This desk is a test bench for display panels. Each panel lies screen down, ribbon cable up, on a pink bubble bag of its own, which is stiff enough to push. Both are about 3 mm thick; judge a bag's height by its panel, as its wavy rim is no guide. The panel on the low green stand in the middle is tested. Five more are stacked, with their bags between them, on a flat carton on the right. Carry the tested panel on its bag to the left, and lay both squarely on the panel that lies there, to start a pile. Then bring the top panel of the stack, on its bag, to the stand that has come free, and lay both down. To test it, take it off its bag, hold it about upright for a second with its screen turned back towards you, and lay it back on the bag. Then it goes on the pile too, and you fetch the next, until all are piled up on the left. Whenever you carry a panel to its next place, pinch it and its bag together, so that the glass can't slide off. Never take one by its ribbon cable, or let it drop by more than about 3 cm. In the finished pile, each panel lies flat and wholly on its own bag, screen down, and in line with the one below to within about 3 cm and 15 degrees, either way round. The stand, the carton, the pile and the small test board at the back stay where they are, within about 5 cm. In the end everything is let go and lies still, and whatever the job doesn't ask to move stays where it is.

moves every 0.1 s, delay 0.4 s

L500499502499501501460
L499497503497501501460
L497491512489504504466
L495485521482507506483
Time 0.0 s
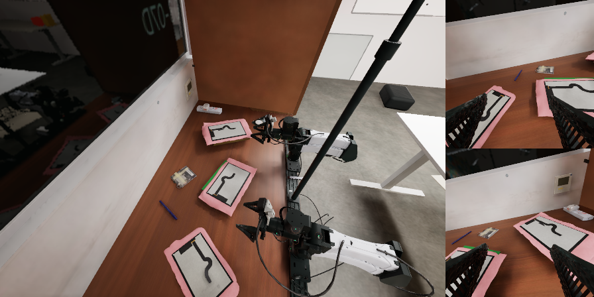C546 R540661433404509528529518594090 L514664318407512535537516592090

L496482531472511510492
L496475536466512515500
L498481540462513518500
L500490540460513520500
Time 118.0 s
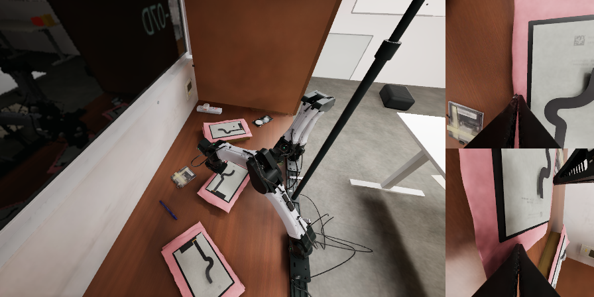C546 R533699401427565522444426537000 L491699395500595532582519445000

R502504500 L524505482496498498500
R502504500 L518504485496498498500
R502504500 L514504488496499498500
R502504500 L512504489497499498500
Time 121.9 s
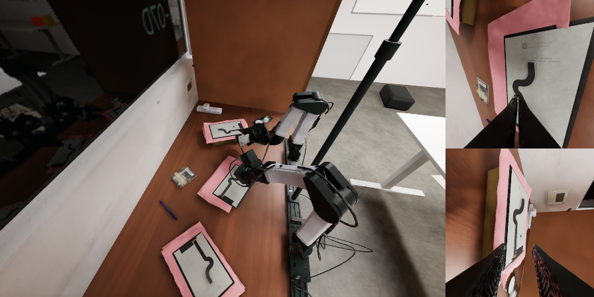C546 R525684458437533570488406533040 L519688375462579548566560454000

R493490503502501503500 L508503479509491519500
R492489502502501503500 L501503484504491513500
R492489502501501503500 L493494494504492509500
R492489502501501504500 L491488502505494506500
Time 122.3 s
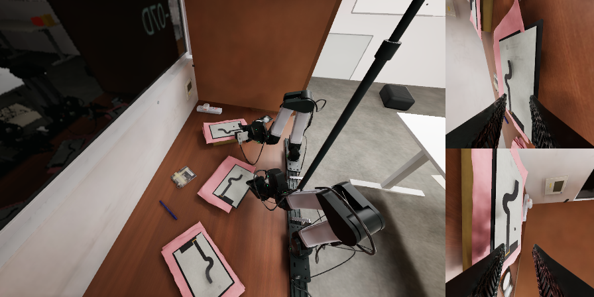C546 R526684465442529576490405529040 L531692366441555560544583467033

R494491502501501503500 L491485506505496505500
R497494501 L493484509506497504500
R499495501 L494485510506498503500
R500497501 L494485511506498503500
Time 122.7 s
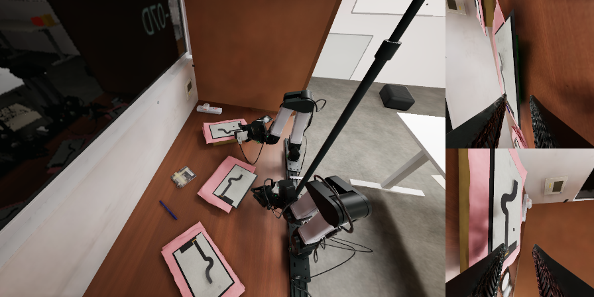C546 R525684466442529576490405528040 L535697359433547558535588470033

R500497501 L495487510506499503500
R500497500 L496489509505499502500
R500498500 L497493507
L498495505
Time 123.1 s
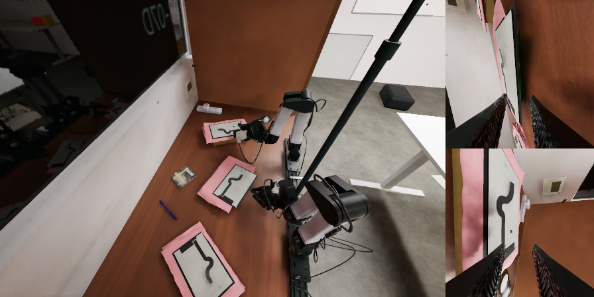C546 R524683466442528577491404528040 L534696359431545556534589471033

L499497503
hold
hold
hold
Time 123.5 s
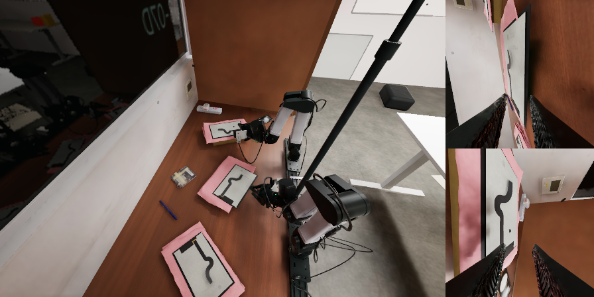C546 R525682467443527577492404528040 L533693361429541558533591475033

hold
L499503501
L499506501
L499516501
L499525500
L497524499496500499500
L496519499495500499500
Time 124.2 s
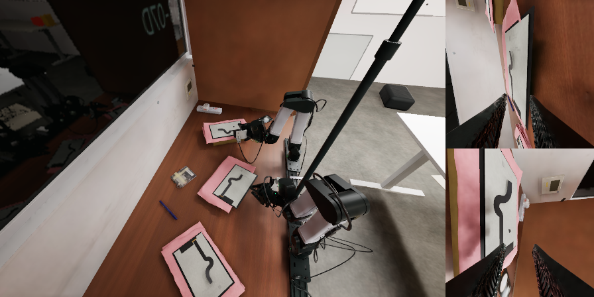C546 R525682467443527577493404528040 L533693361429540558533591476033

L492507504
L490504507
L493504505
L496504504
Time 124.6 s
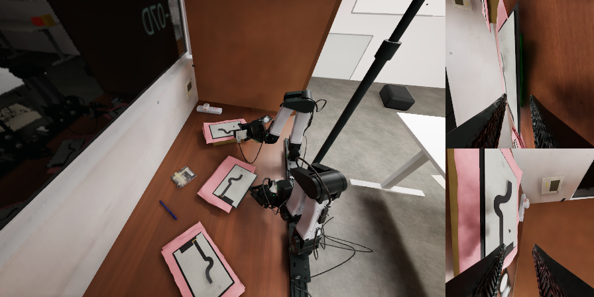C546 R525682467443527577493404528040 L532699362429540557532591476033

L499505501
L501505500
L502505499
L501505499
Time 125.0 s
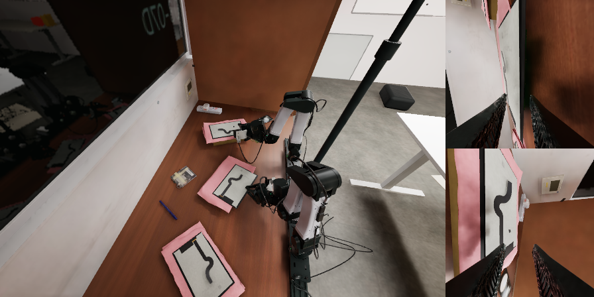C546 R525682467442527577493404528040 L529698364427539556532592477033

L501505499499501498467
L501505499499501498467
L501502499500501498490
L502500498499501499494
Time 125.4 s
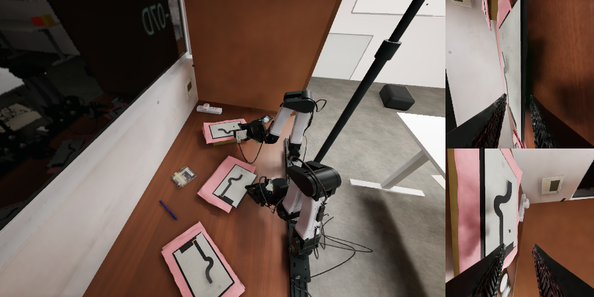C546 R525682467442527577493404528040 L528698365428539557532592477033

L501490499499501499494
L500481500499501499494
L498471501
L495465505
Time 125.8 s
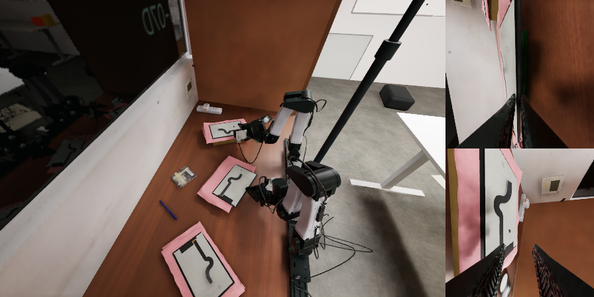C546 R525682467442527577493404528040 L528698365428540557532592477007

L493459508503500501494
L493457508503500500494
L494452508500501495495
L494448508498501491496
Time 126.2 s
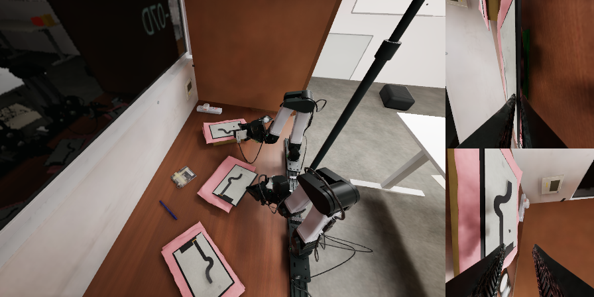C546 R525682467442527577493404528040 L528694364429544555535590473006

L493449511497500486496
L492453514496500483496
L491460516495499480497
L490465518495499479497
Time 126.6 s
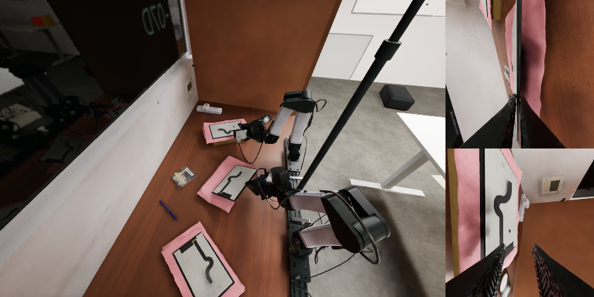C546 R525682467442527577493404528040 L526683364432552552539586466004

L488469520495499479497
L487471521495499479497
L486474521494500479497
L485477522494500479497
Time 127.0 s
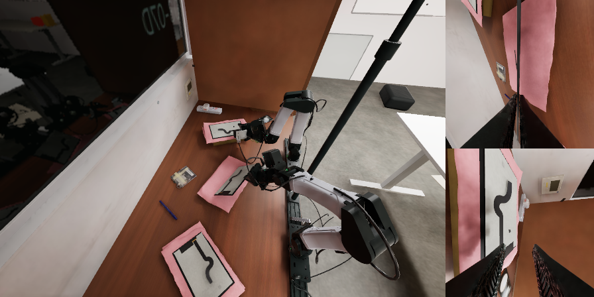C546 R525682467442527577493404528040 L524672365444572540556569454003

L484480522493500480497
L484483523492500480497
L484487522493500481497
L483490522494501482497
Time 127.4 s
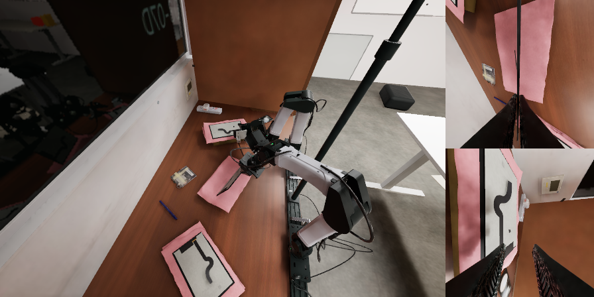C546 R525682467442527577493404528040 L519665368464590526572544447003

L487493517496501486497
L491496515499501491497
L497497510501502495497
L500496507502502498497
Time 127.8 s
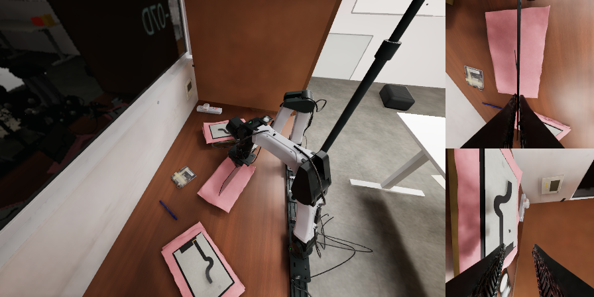C546 R525682467442527577493404528040 L514660373487599511581517444003

L501497503
L501499502
hold
hold
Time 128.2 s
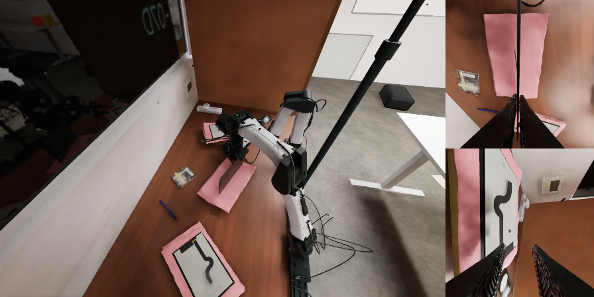C546 R525682467442527577493404528040 L511659377497600507582507444003

hold
hold
hold
hold
hold
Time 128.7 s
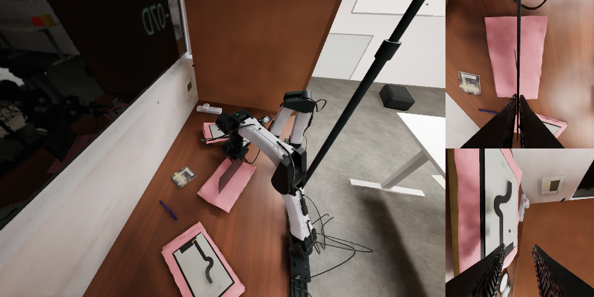C546 R525682467442527577493404528040 L511659377497600508582507443003

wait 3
L500500499501499501497
L501500499502499503497
L505501495505499508497
L509499491509498514497
L513492485513498520497
L515490484514497523497
